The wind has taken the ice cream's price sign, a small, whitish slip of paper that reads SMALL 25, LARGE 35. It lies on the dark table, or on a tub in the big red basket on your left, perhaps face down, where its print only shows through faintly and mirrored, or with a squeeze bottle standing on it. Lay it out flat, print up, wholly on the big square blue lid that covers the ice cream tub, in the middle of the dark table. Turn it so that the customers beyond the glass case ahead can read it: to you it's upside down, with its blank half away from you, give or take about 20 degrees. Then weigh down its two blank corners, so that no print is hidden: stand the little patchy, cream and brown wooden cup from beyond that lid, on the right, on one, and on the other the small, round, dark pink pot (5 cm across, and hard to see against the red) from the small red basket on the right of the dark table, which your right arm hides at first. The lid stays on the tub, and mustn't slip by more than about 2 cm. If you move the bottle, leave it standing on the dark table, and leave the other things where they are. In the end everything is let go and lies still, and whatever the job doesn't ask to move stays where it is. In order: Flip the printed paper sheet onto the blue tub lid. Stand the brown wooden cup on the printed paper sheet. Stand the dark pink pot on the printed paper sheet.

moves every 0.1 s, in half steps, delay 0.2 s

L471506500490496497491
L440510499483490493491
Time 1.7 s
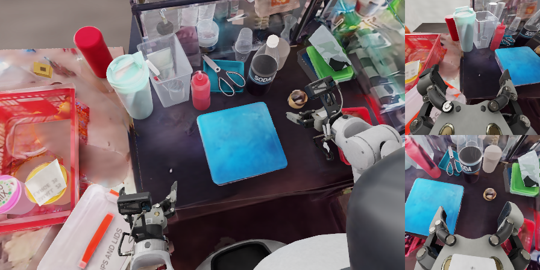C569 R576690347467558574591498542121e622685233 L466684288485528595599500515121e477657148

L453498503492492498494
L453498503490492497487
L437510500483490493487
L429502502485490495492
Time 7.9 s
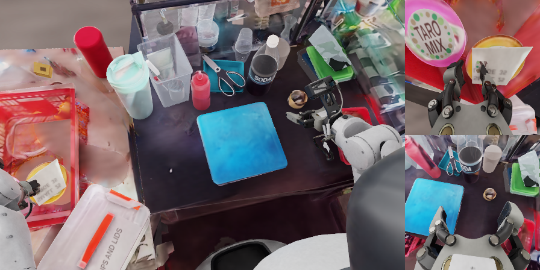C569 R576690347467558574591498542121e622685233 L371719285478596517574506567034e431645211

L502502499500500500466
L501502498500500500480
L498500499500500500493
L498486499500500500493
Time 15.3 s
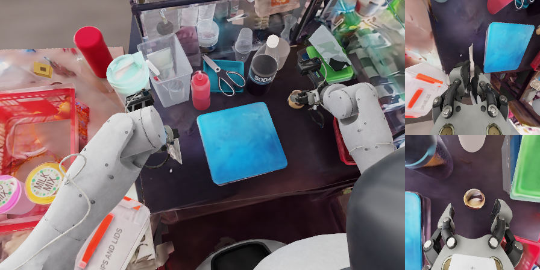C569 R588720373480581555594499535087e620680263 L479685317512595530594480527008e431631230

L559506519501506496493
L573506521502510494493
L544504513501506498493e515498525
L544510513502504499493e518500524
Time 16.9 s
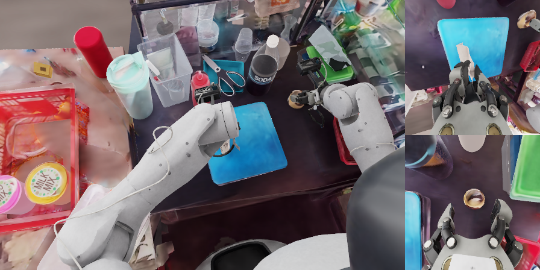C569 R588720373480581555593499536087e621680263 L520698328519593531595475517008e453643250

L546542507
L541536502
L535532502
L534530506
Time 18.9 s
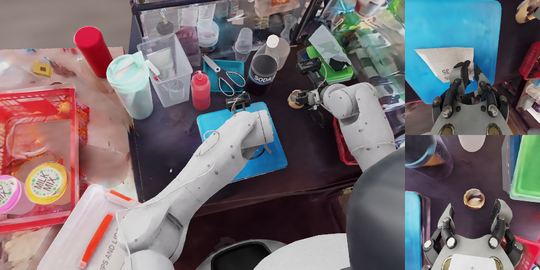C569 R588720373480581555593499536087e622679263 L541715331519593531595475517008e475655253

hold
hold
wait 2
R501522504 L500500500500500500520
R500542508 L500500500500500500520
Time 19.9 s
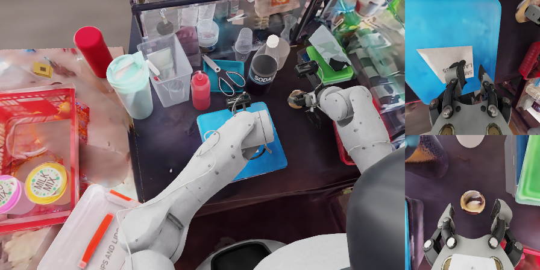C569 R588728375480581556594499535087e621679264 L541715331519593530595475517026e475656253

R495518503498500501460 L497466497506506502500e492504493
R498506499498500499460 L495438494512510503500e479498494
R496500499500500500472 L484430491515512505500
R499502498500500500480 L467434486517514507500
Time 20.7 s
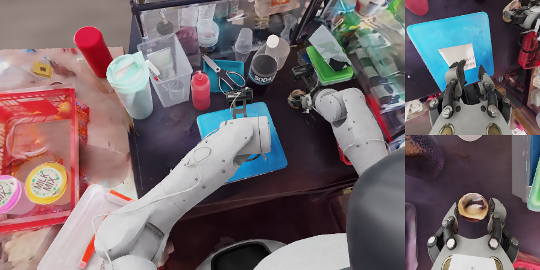C569 R587733376480581555593499536066e620679266 L535698327520589540598478501028e464653250

L458496481506506502500
R499488498 L457494483508504502506
R499474496 L444492477512510503506
R501464498 L428492475511510505500
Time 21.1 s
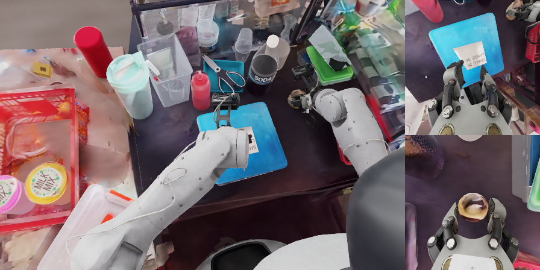C569 R587733376480581555593499536066e620679266 L524696324520587546598481493035e454654241

R504476501 L455496483506506502500
R502466501 L457496483508506502506
R503452497 L444494477512510503506
R502438499 L428494475511510505500
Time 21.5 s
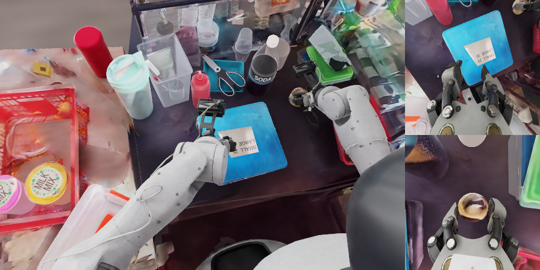C569 R587728375480581554593499536066e620679265 L514694320522584550598484485040e445653232

R502462501 L455496483507506504500
R502472501 L455494483508504502506e479494452
R503470497 L444492477510510503506e469486435
R502460501 L426494474511510505500
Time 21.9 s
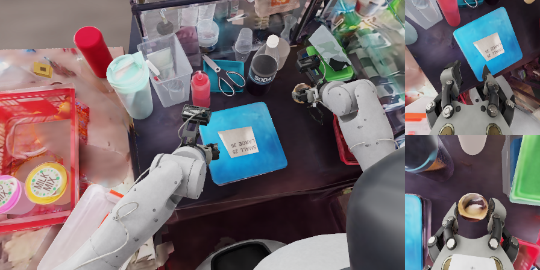C569 R587719374479581554593499536066e621678265 L503693316523580555597488477046e437650221

R501474502 L455496483507504504500
R501488504 L455496483507504504506
R502496501 L450492479510510503506
R502496501 L438496478509506505500
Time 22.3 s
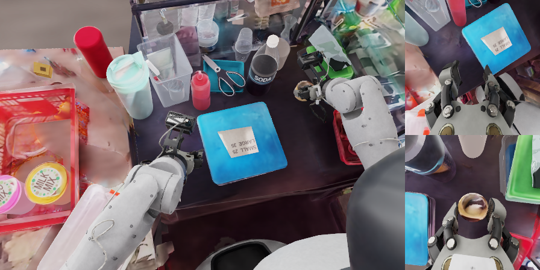C569 R587715374479581554593499536066e622678266 L493691312525577559595492470052e431646210

L453496482508506502500
L463498483506506502504
L468498488
Re513496504 L476498489501502502500
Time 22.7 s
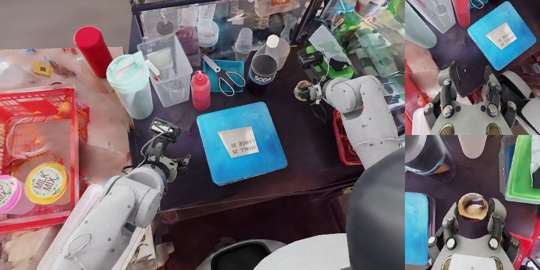C569 R587714374479581555593499536066e622678266 L483690309527573562593496464057e427639200

Re515494505 L481496492504504501500
L483498493
L483500493501502502500
L483498495
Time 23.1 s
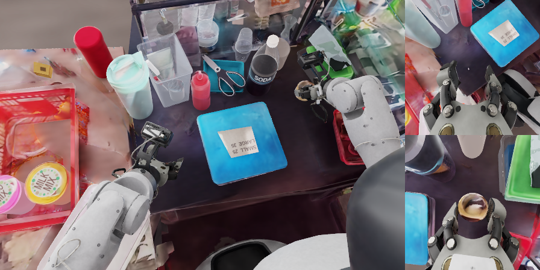C569 R588714374480581555593499536066e624678266 L479689307528572563592498461060e425635196

L483498495504502501500
L487498496
L491502495
hold
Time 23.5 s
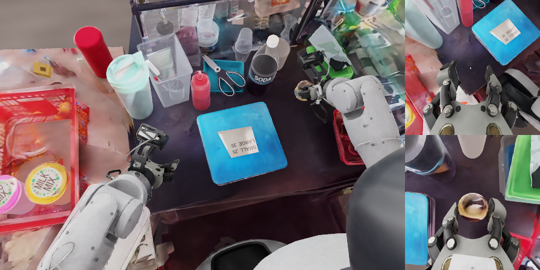C569 R587714374480581555593499536066e624678266 L476689306529571564592500460060e424632194

hold
hold
R489482480
R476466460500496500490
R460468453500492500490
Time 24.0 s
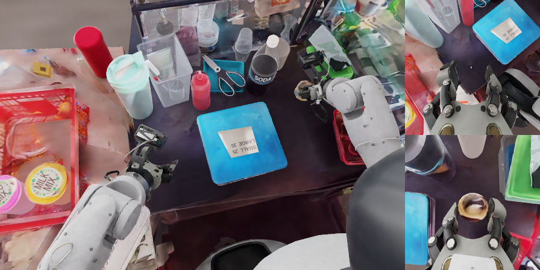C569 R587713373480581555593499536066e624678266 L475689306528571564592500460060e424631193

R448480456500492500490
R440484455500492500490
R435492460500492500490e499502496
R431498465499492502490e498500501
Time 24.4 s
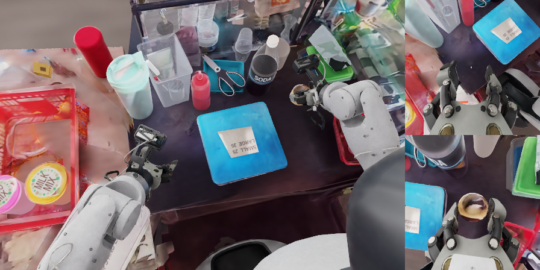C569 R579707365477581554592499540066e624679263 L475689306528571564592500460060e424631193

R434502468498492499490
R459500482
R453500482500496500490
R444500477500496500490
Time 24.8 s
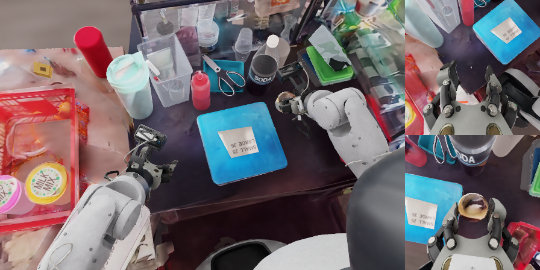C569 R567707358475581553590500544066e622680262 L475689306528571564592500460060e424631193

R426500468499492502490e485500508
R454498480e499496510
R458498481501494498490
R446500478501494498490
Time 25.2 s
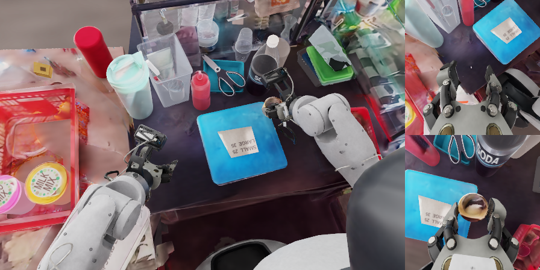C569 R555707354473581552588500547066e618680263 L475689306528571564592500460060e424631193

R428502468500492500490
R456502481
R456502481498496501490
R444502477498496499490e480496513
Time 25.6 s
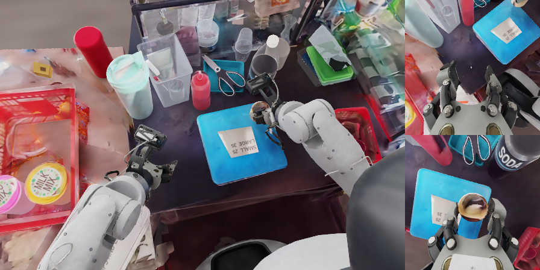C569 R545706349471581551587499550066e615680264 L475689306528571564592500460060e424631193

R428502468498492499490e475496514
R456500481
R458504481500496500490
R445510475500496500490
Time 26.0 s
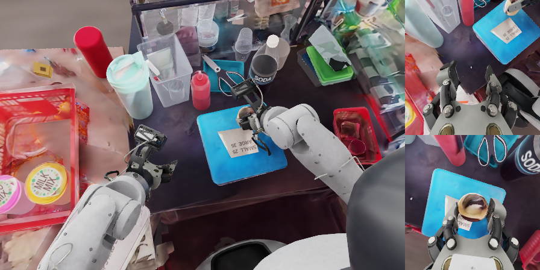C569 R534706345469581550585500553066e610680265 L475689306528571564592500460060e424631193

R443510473500494500490
R454516478
R463522483e485498502
R470524483e491498504
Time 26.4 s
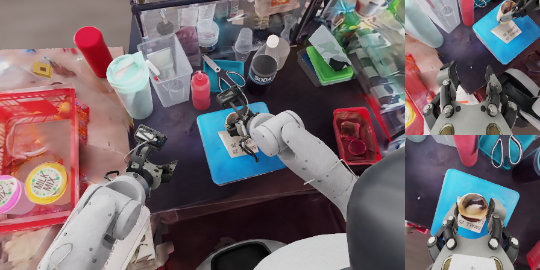C569 R525708341468581549583499555066e606680265 L475689306528571564592500460060e424631193

R480520490
R484520491
R486518492
R490516491
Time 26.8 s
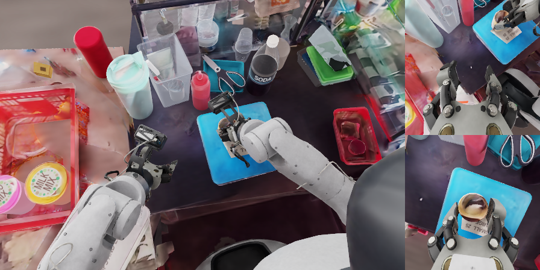C569 R520712338468581549583499556066e603680265 L475689306528571564592500460060e424631193

R492514493
R493516494
R497518495
R499518496
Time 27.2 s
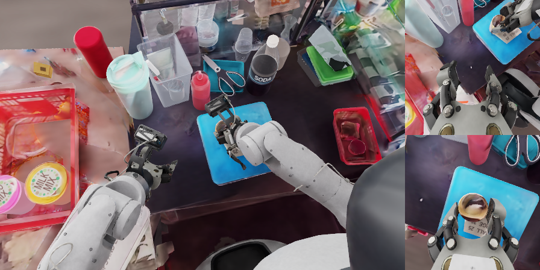C569 R518714337468581549583499556066e602680264 L475689306528571564592500460060e424631193

R499512498498500499517
R499506498498500499517
R499504498498500499513
hold
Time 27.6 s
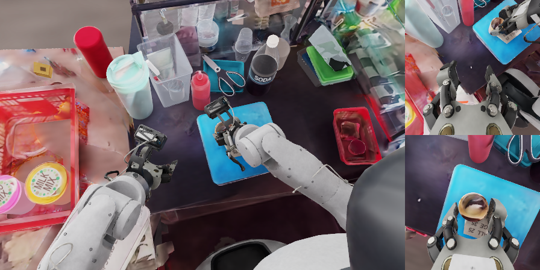C569 R517717337468581549583499556074e602680264 L475689306528571564592500460060e424631193

hold
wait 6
R503472497
R507444496
R538432499502504501500
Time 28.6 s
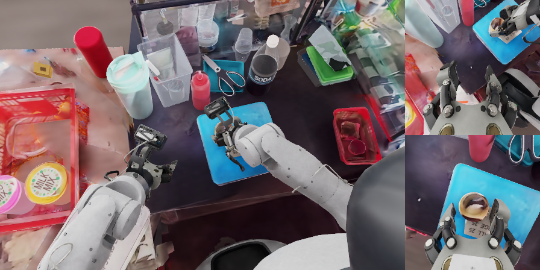C569 R517717336468582548583499556081e602680264 L475689306528571564592500460060e424631193

R570440498502508501500
R580470496501510498500
R578496496501510498500
R578506496499510496500
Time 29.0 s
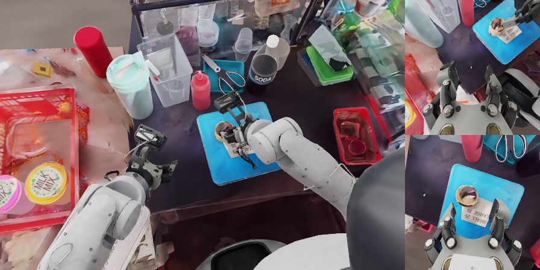C569 R526705335470582549585500553081e607680265 L475689306528571564592500460060e424631193

R549504498499506498500e543496502
R546502499501506498496e544492505
R563500498501508496500
R576504495499510496500
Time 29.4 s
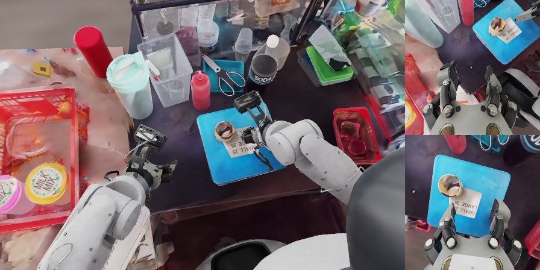C569 R539705334474583550588499548081e617680263 L475689306528571564592500460060e424631193

R547504497499506498500
R547504495499506498500
R562502493498508499500e559484497
R577504493499510498500e573478494
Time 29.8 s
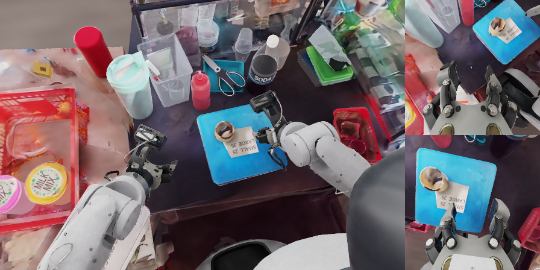C569 R550706334478584551590497543078e625679261 L475689306528571564592500460060e424631193

R582502499500510494495
R578504496499510496495
R578504496499510498500
R547502495499506498500e547476497
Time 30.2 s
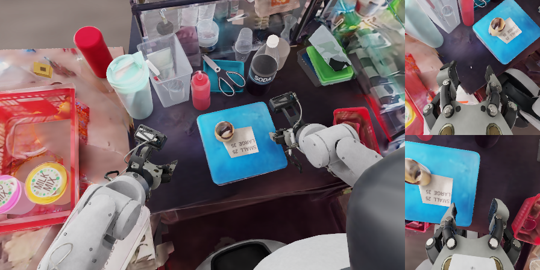C569 R564706333483585550593497537075e637676259 L475689306528571564592500460060e424631193

R547502497501506496500e548470501
R563500498501506496500
R578504496499510496500
R579504494499510496500
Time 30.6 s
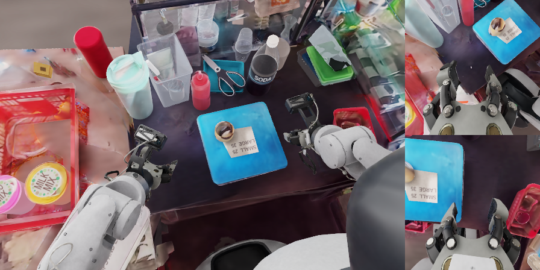C569 R575707332486585550595496532074e646672256 L475689306528571564592500460060e424631193

R577504493499510496500
R577502493497510495500e552458478
R545502495499506498500e538466492
R549500498501504496494
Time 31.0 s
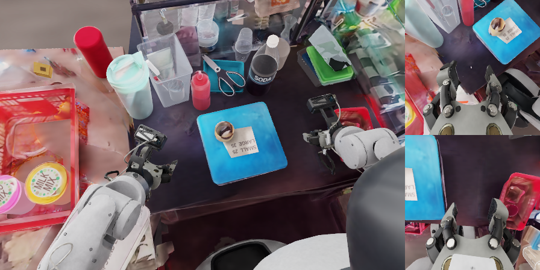C569 R590707331492586550597495525074e655666251 L475689306528571564592500460060e424631193

R562502493499506498494
R579502494499510496500
R547502495499506496500
R545508495499506498500
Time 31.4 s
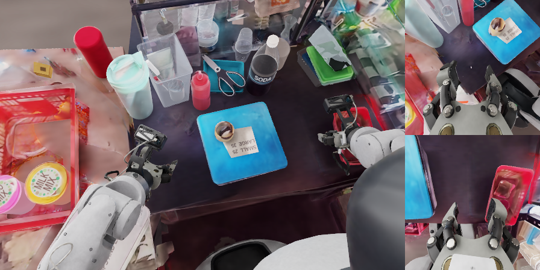C569 R602708330495587550598494520069e662661246 L475689306528571564592500460060e424631193

R560510495499508498500
R573512492497512495500e522474469
R567522493497510495500e517478472
R557526496497508495500
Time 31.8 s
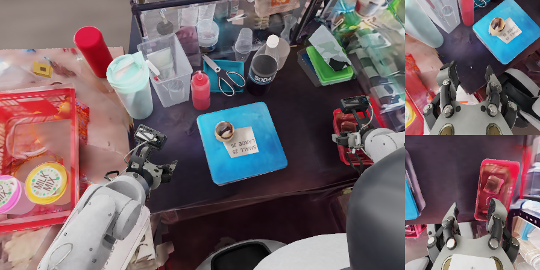C569 R613709330499587549599493515069e666657241 L475689306528571564592500460060e424631193

R547526495497506497500
R534520498498504499500
R526518497500504500500
R521516498500504500500
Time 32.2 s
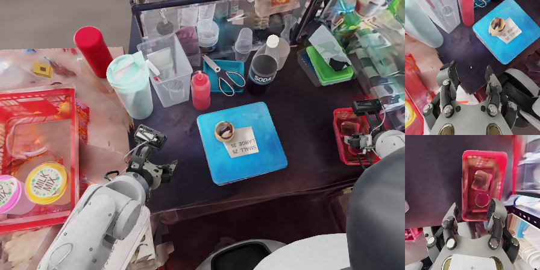C569 R624713329504588548599490510069e667655236 L475689306528571564592500460060e424631193

R518516497
R515512498498504499500
R513510500
R511510499
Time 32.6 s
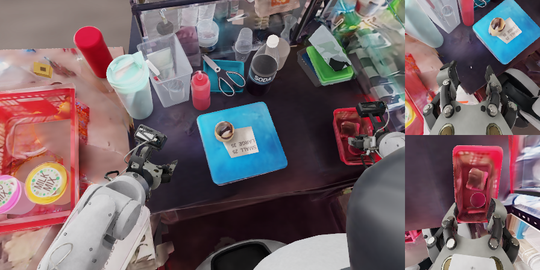C569 R628716329505588548599490508069e667655234 L475689306528571564592500460060e424631193

R510510501501502498500
R511510499
R506506500
hold
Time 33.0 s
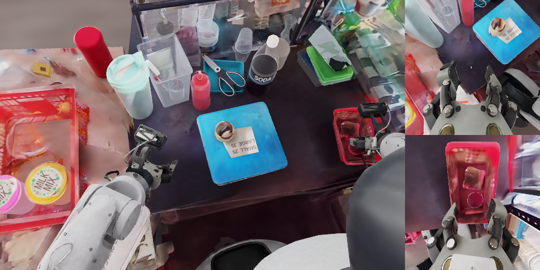C569 R630718329506588547599490506069e667655233 L475689306528571564592500460060e424631193

hold
hold
R504516501
R508534502
R506546500
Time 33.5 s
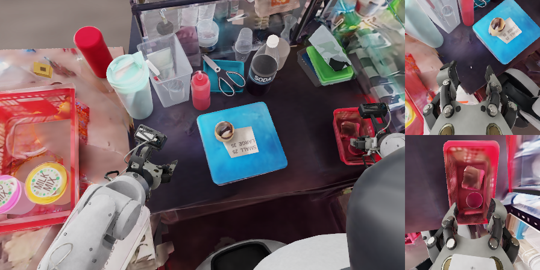C569 R631719329507588547599489506069e667656233 L475689306528571564592500460060e424631193

R506548500
R504544499
R502538499
R502530501
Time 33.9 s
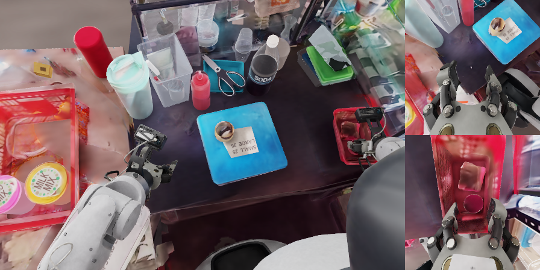C569 R632727329507588547599489506069e665658232 L475689306528571564592500460060e424631193

R502528501
R502516501500500500471
R500504500500500500471
R498498501500500500483
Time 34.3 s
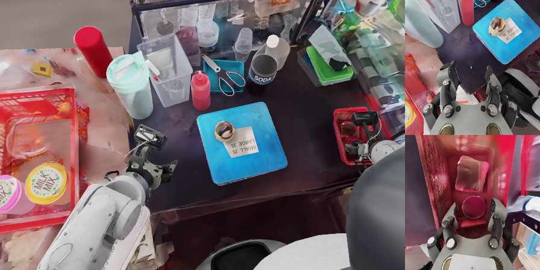C569 R633734329507588547599489506063e664660232 L475689306528571564592500460060e424631193

R498500501500500500485
R500500500500500500485
R500500500500500500485
R498478499
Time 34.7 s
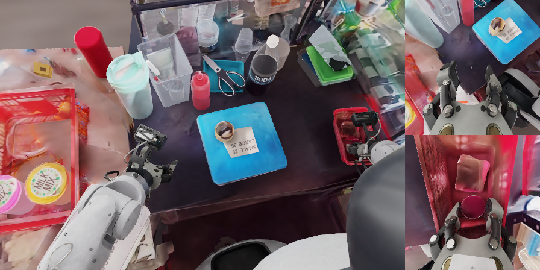C569 R633734329507588547599490506056e664660232 L475689306528571564592500460060e424631193

R496458501
R493438502
R491428502
R491434502e509488498
R493442502e506492500
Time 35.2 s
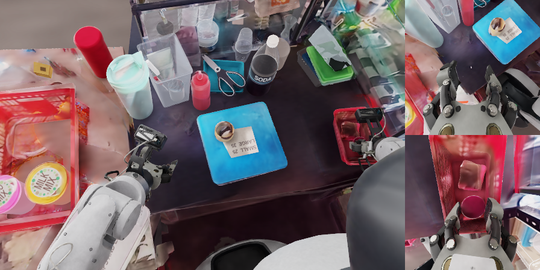C569 R632725329507588546599490505056e665658232 L475689306528571564592500460060e424631193

R496468501
R499490502
hold
hold
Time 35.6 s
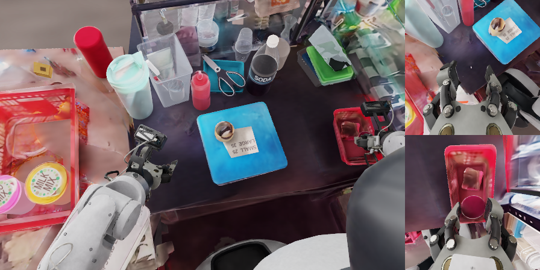C569 R631716329507588547599490506056e667656233 L475689306528571564592500460060e424631193

hold
R477480501500494500490
R455458505500488500490
R438454511502482501490
R433460514502482501490
R432466511502482501490
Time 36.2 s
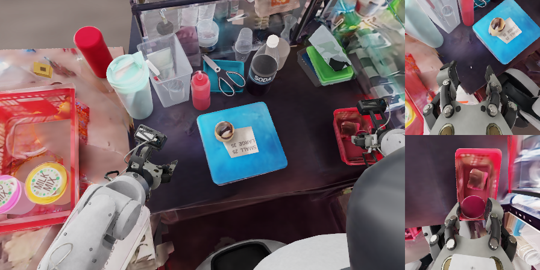C569 R625712329504588547599490511056e668655236 L475689306528571564592500460060e424631193

R457476510502488501490e510480538
R454490507502490501490e506482543
R439496509502486499490
R426496512501484498490
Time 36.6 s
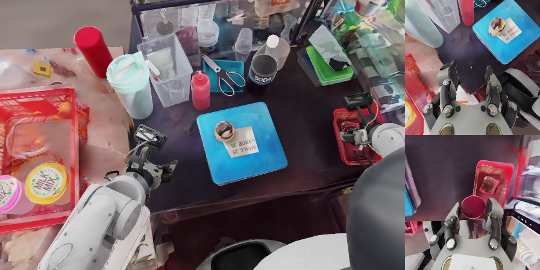C569 R614707331499588547597491521056e668653244 L475689306528571564592500460060e424631193

R453496511500490500490
R450496513501490502490
R437500509502488501490e477514541
R424498509502484501490e469516549
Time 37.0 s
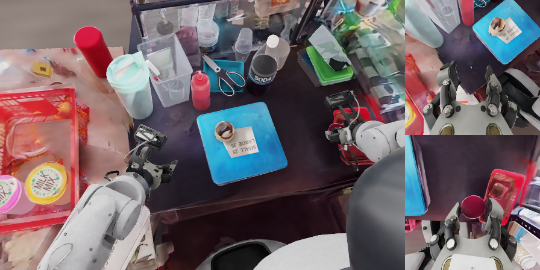C569 R602706332495588547595490529056e665654253 L475689306528571564592500460060e424631193

R452496509500490500490
R449496510499490502490
R436500512502486501490
R424500511502486501490e461514547
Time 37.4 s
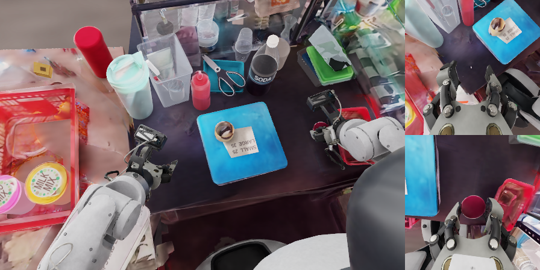C569 R591706334491588546592489538056e660657260 L475689306528571564592500460060e424631193

R448498506499492502490e480498538
R450496508500490500490
R438498511502486501490
R422498508501484502490
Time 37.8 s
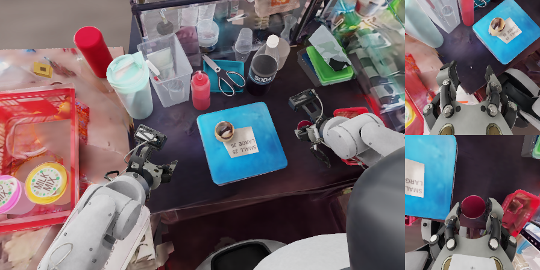C569 R579707335488588545589489545056e654660267 L475689306528571564592500460060e424631193

R450498506499490502490e473498534
R448498508499490502490e474492538
R440498514502488499490
R424498511502484501490
